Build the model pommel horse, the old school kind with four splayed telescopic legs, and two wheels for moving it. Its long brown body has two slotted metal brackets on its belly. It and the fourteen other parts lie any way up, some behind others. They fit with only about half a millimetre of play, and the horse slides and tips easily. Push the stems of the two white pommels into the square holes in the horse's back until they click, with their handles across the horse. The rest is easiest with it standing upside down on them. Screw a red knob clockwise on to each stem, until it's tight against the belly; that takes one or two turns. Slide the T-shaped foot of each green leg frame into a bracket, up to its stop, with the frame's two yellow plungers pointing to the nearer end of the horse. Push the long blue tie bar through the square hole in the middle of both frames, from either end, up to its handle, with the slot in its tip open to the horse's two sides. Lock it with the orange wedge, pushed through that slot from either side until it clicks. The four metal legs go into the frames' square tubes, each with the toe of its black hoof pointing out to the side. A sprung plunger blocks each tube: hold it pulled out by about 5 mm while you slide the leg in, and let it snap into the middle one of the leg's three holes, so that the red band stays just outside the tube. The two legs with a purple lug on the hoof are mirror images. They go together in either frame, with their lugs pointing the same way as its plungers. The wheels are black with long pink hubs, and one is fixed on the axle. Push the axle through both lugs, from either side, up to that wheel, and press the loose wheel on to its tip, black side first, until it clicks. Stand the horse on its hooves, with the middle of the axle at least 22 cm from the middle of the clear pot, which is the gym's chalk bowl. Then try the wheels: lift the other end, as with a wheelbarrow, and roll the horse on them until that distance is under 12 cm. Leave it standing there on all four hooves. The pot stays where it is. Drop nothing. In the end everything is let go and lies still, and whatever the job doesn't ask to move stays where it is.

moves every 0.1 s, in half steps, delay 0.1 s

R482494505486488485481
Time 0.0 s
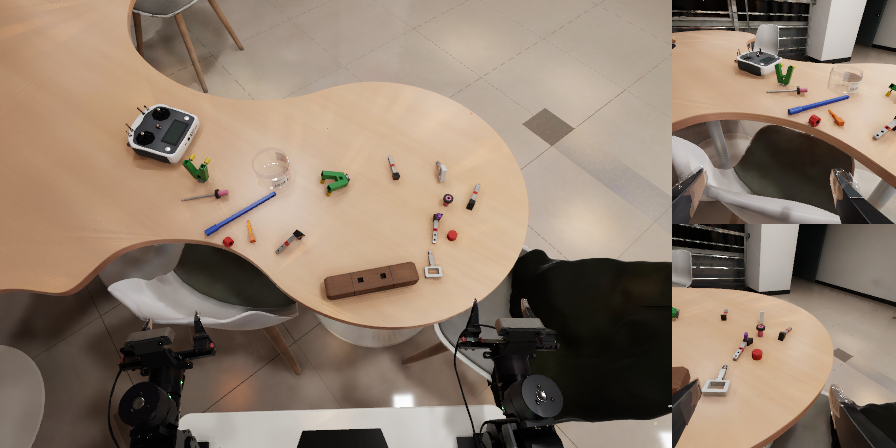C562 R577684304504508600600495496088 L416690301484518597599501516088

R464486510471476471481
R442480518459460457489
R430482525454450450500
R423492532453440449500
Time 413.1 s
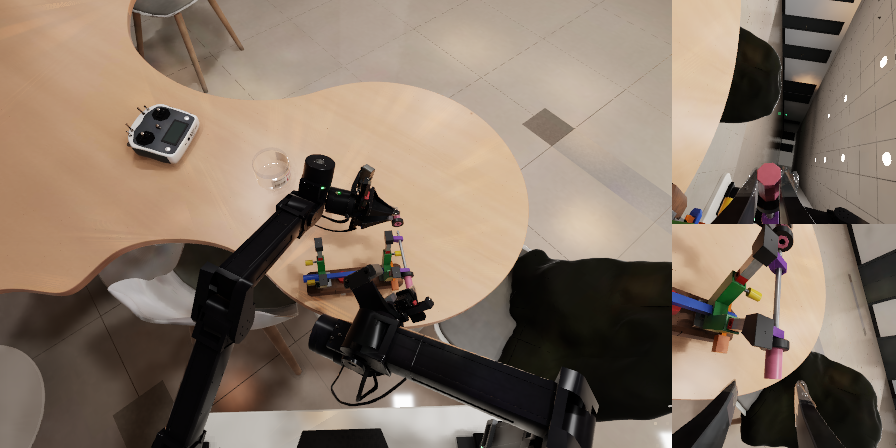C562 R529677307544554571572431508039 L532679352597513482514401505015

R503490507507498493500 L499502497
R503490507507498493500 L499506497
R503490507507498493500 L499506497
R502494504503498495500 L499506497
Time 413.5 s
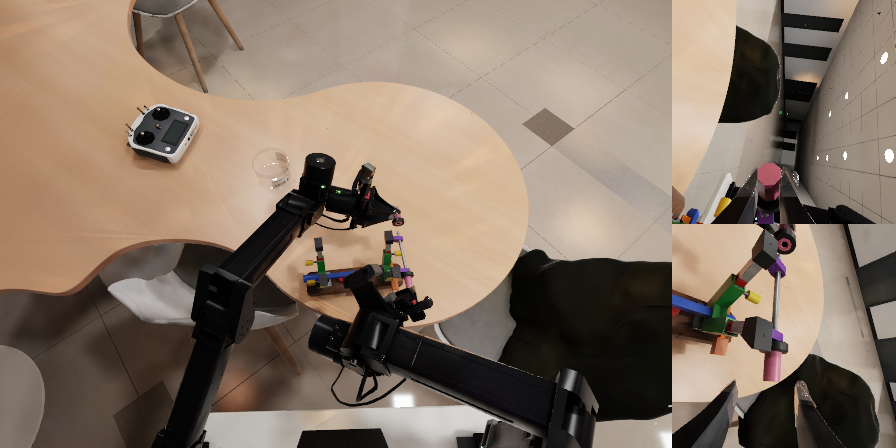C562 R530676308544552573571430507039 L532679352597513481514401504015

L499506497
L499506497
L500506500
hold
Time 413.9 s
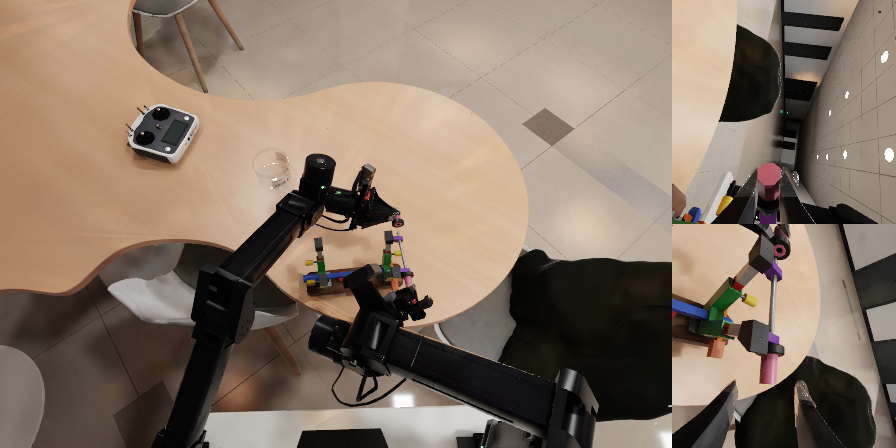C562 R530676308544551573571429507039 L532679352597513481514401505015

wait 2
R508510513502500501494
R516520526502498501494
R517520531503496502500
R511514530505494503500
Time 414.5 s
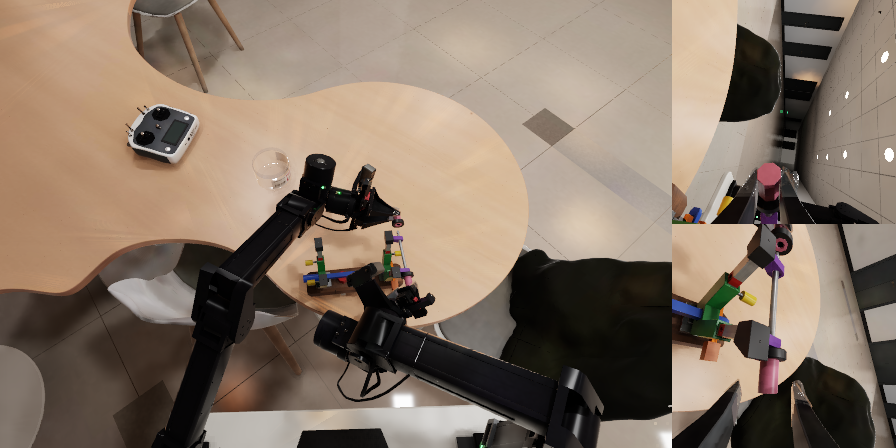C562 R533679311545551574569428507034 L532680352597513481514401505015

R507510522503496502500
R505506518
R500500510
R499498504
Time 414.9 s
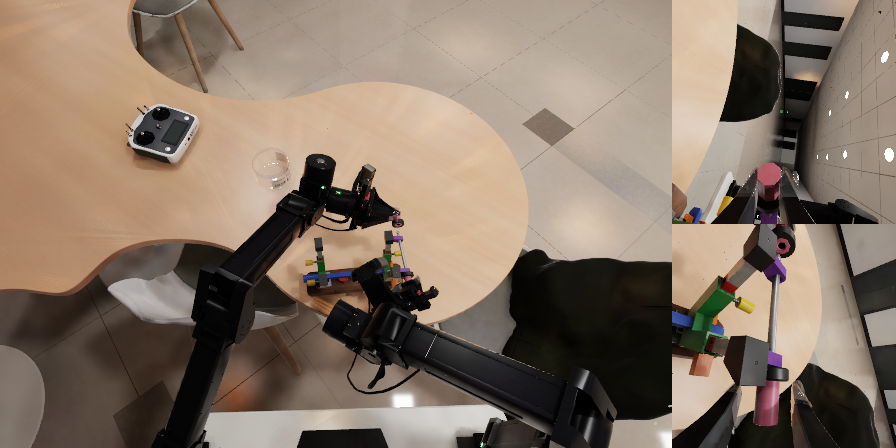C562 R534681314543550575569428508034 L532680352597513481514401505015

hold
hold
R499496502
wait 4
R500498500501500503472
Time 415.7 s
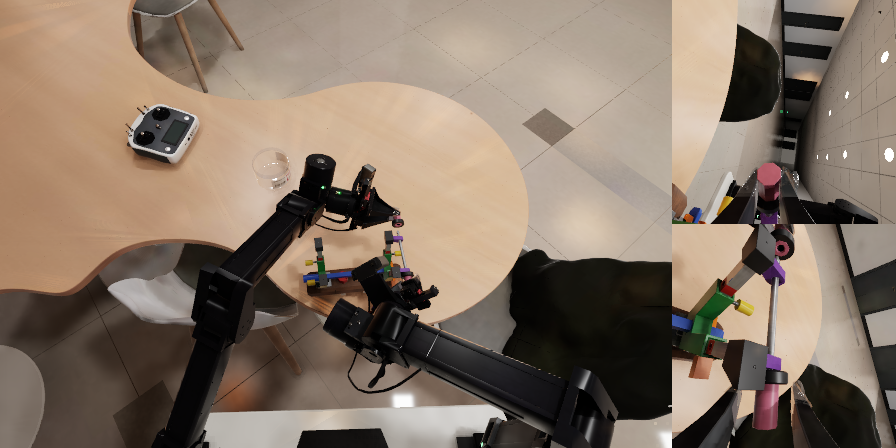C562 R534681314543550575570429508034 L532680352597513481514401505015

R500500500501500503472
R500500500500498500484
R500502500498500499493
R500502500500500500493
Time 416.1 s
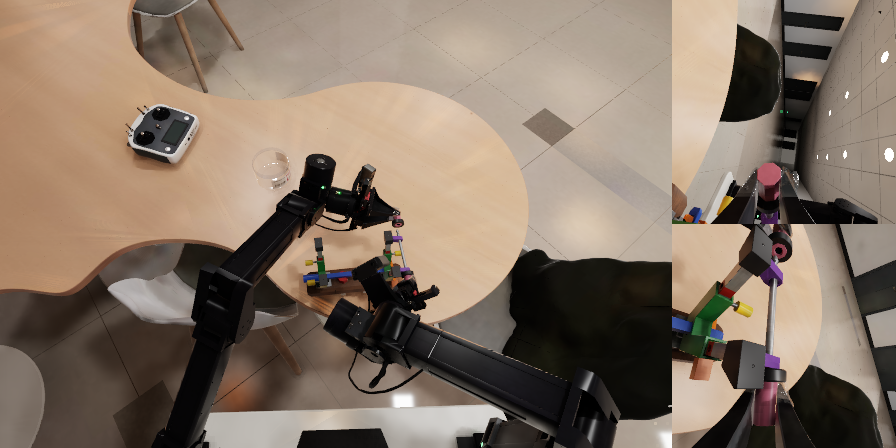C562 R534681315542550576570429507014 L532680352597513481514401505015

R501502498500500500493
hold
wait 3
L497498498502496501490
L493498495503494502490
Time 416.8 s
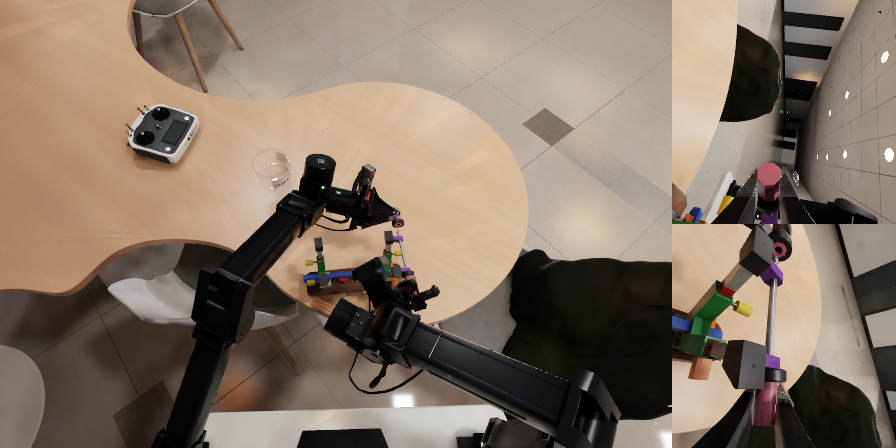C562 R534681314542550576570429507014 L532680352597513481515401505015

L493492495507490505490
L494484498511488502490
L497486498509492501490
L501492496504496501490
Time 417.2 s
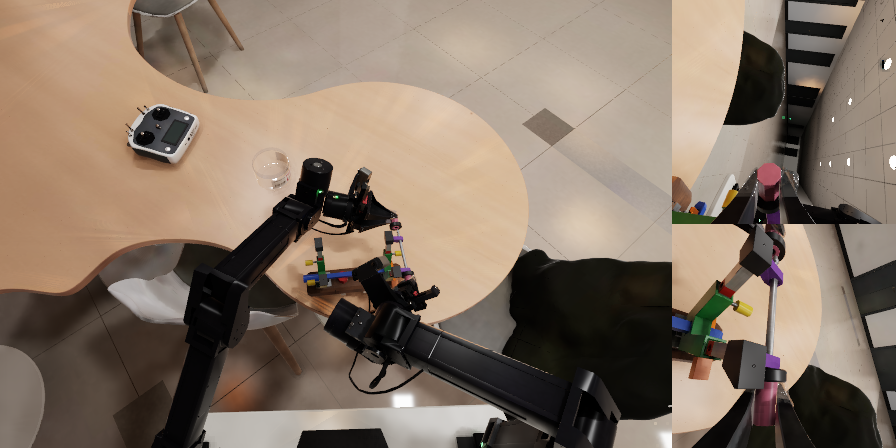C562 R534681314542550576570429507014 L530680351598516486517401504015

L502494494
L502492497
L502490501
L502488501
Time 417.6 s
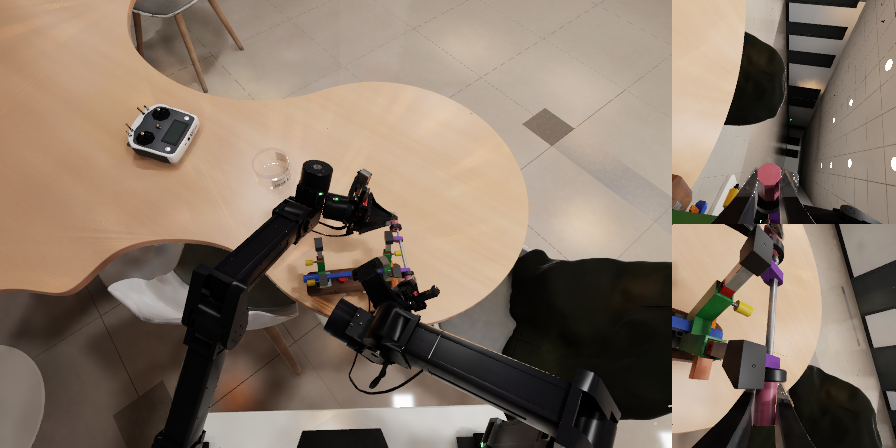C562 R534681314542550576570429507014 L531681350598516485517402504015

L502490501
L502490501
L502492501
hold
hold
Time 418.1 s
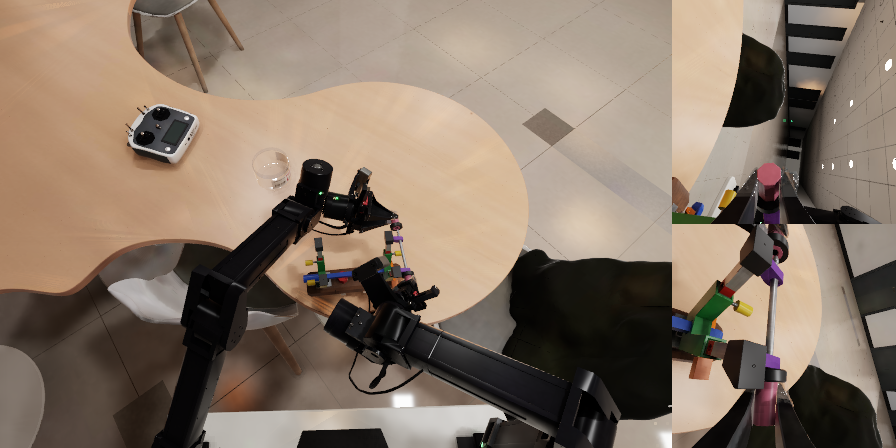C562 R534681314542550576570429507014 L531680350598516487517401503015

hold
L501498498
L501496496501500498490
L501496496
L501498496
L501500496
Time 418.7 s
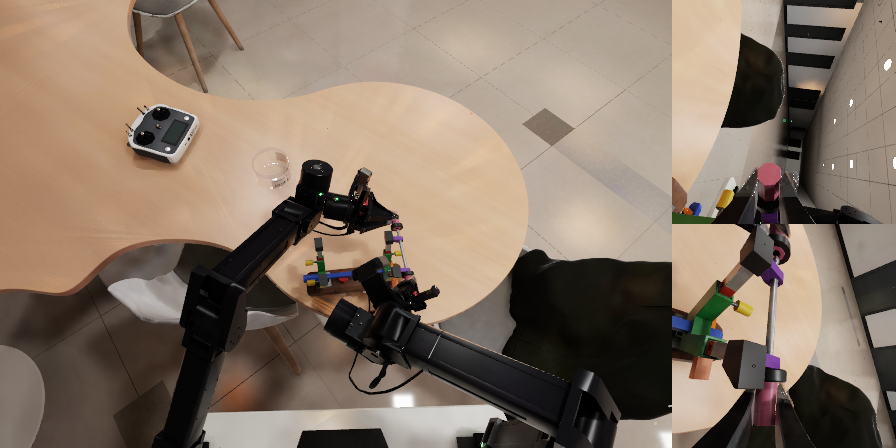C562 R534681314542550576570429507014 L531679349598516487516401502015

L502502494
L502500494
L502500494
L499500494
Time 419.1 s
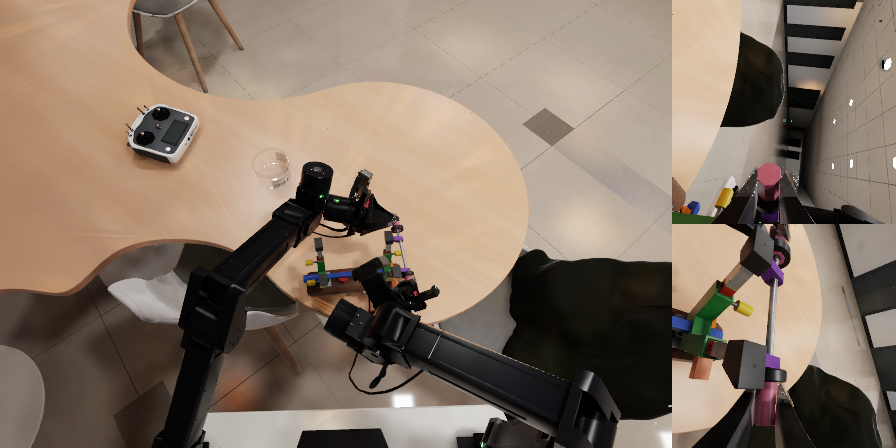C562 R534681314542550576570429507014 L531679348598516487516401502015

L500500493
L500500493
L502500494
hold
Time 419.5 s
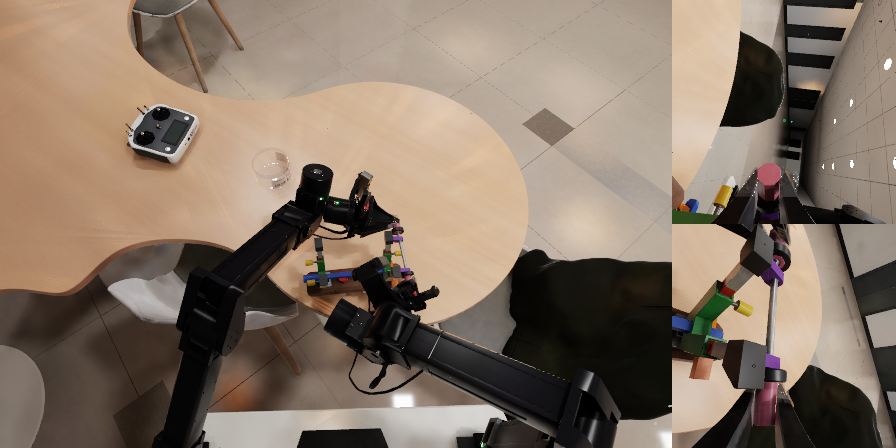C562 R534681314542550576570429507014 L531679347598516487516401502015

hold
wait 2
L501500496
L501500491
L502500489501502498490
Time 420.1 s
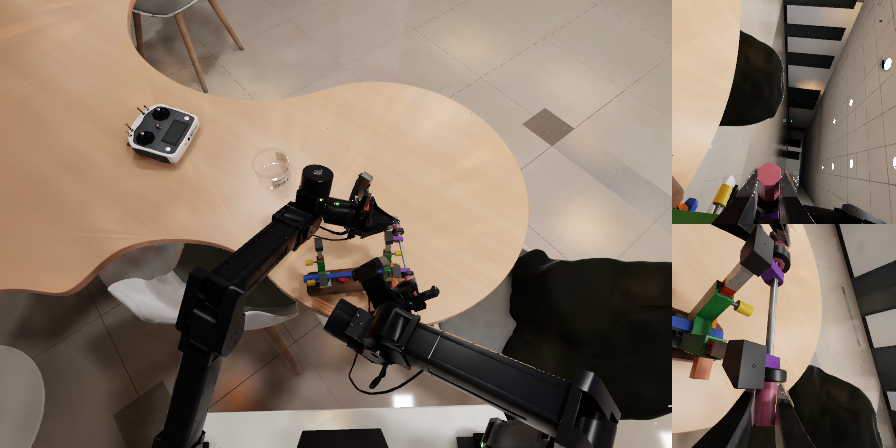C562 R534681314542550576570429507014 L531679346598516487516401502015

L503502488
L503502485
L504502483497504498490
L503502485
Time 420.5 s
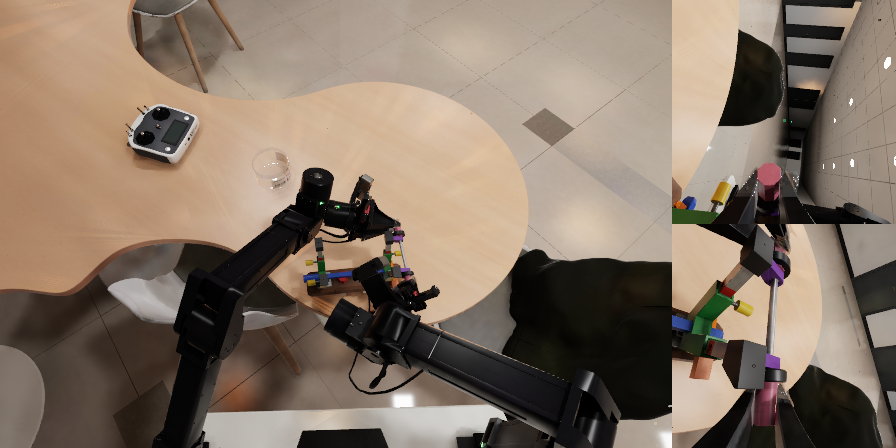C562 R534681314542550576570429507014 L532679345598515487516401502015

L502502487
L502502487
L503502488
L503502488497506501490
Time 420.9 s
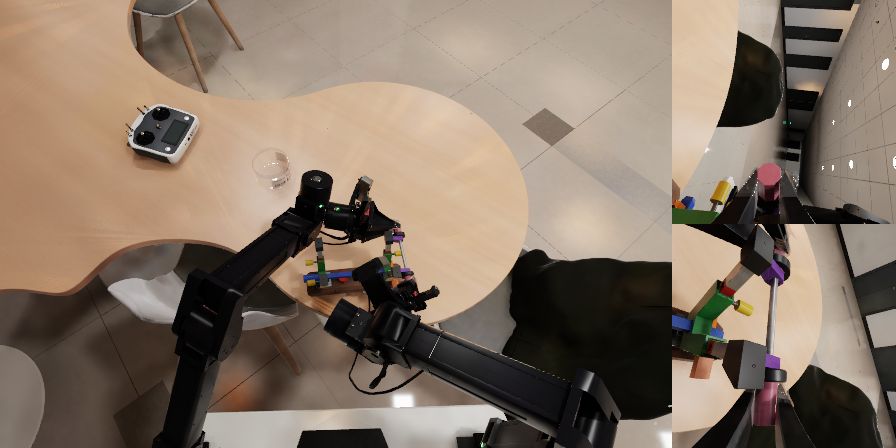C562 R534681314542550576570429508014 L532679345598515488515401502015

L503502488497506501490
L503502488497506501490
L503502488497506501490
L503502488497506501490
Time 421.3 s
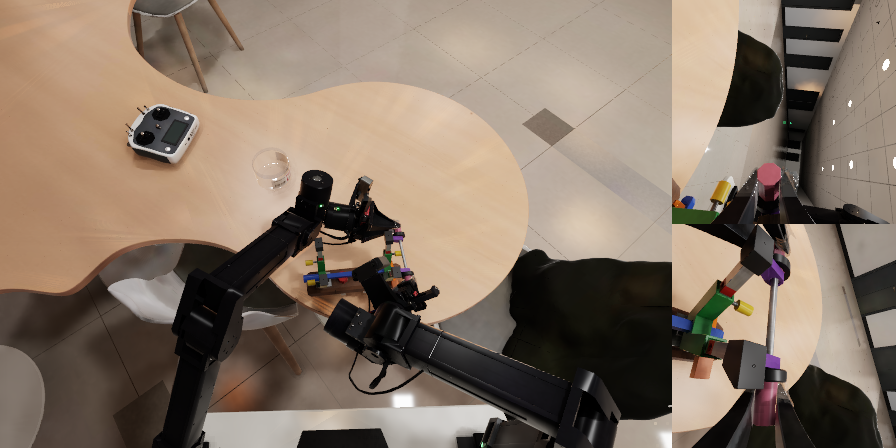C562 R534681314542550576570429508014 L532679345598515488515401502015

L503502488
L503502488
L502500489
L502500489
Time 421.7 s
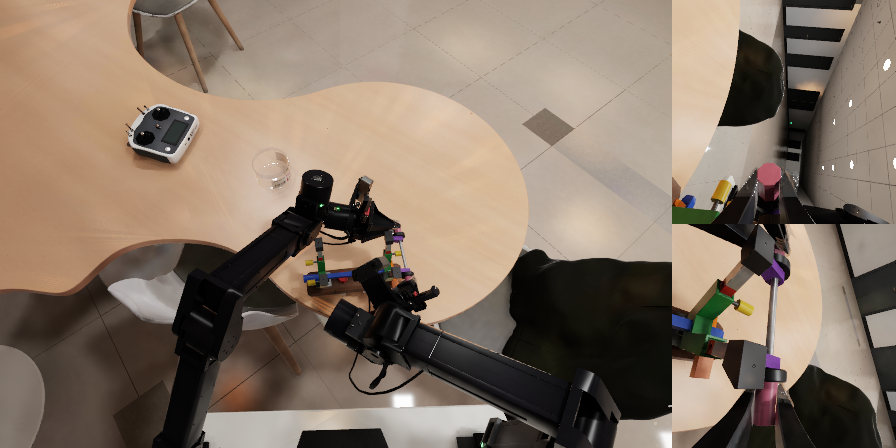C562 R534681314542550576570429508014 L532679344598515488516401502015

L502500489
L502500489
L502500489
L502500489
L502500489
L501500491
L501500491
L501500491
L501500491
L501500491
L503500492
L501500491
L501500491
L501500496
R500500500 L499500502
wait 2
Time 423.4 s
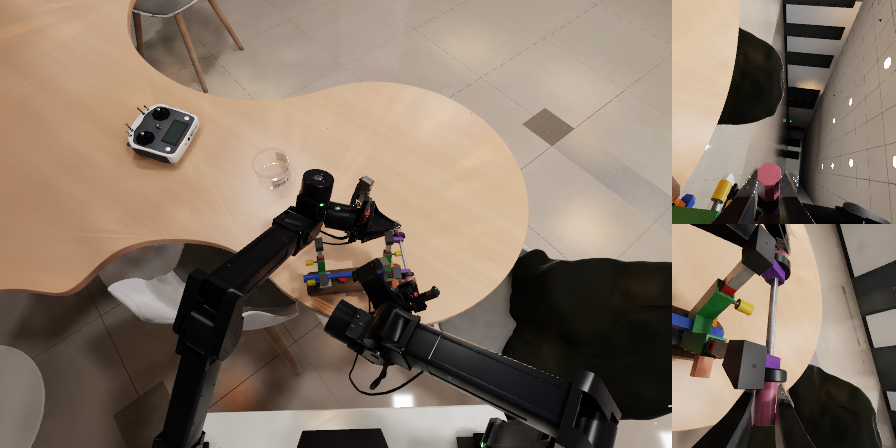C562 R534681314542550576570429508014 L532679344598515486516401502015

hold
hold
hold
hold
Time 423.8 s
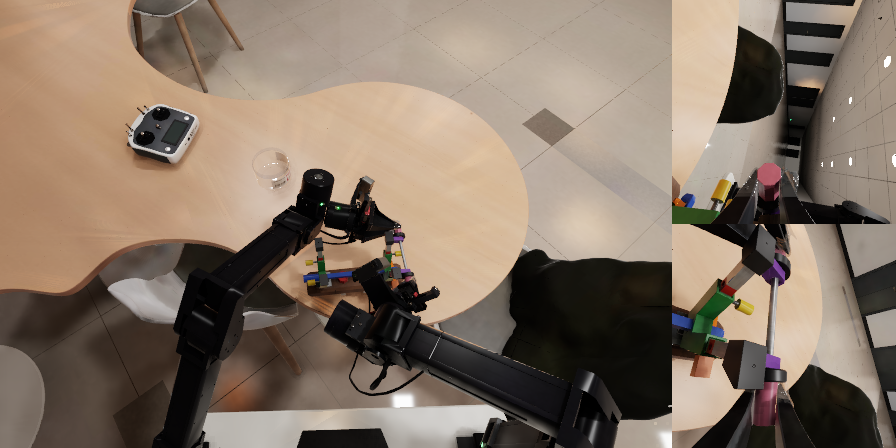C562 R534681314542550576570429508014 L532679344598515486516401502015

hold
R502498501500500500540 L499500502500498500540
R502498501500500500540 L500500500500498500540
R503498499499500497540 L500504517502490501540
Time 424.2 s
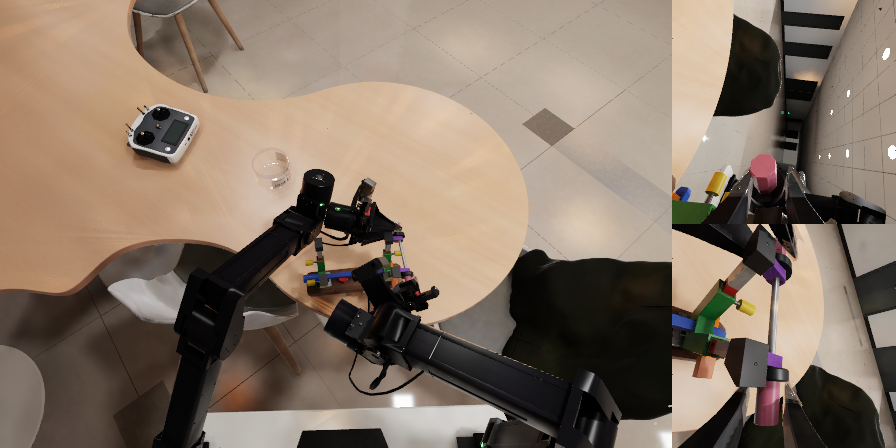C562 R534681314541551576571430508043 L532679340597513478514401503043

R506496499501500496526 L496504534505484503527
R504496498501500496513 L492504540507482505513
R503496499 L495506533505484503505
R503496499 L499506519503488502500
